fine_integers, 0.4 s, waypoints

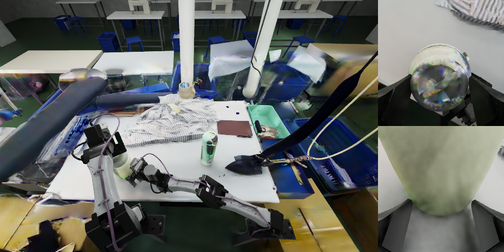R 251 418 24, 35 93 -9, 94 -35 2, 87. L 264 458 212, 62 34 -71, 49 -87 0, 81. Camera -125 64 853, 66 3 -75, 3 -100 -1
25115,41767,2398,-15441,-10854,-14252,8685,26445,45780,21160,-26483,-6942,-10989,8087

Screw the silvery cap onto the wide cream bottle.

24326,42085,2799,-15194,-10935,-14099,8698,25788,46149,20583,-26444,-6950,-10424,4075
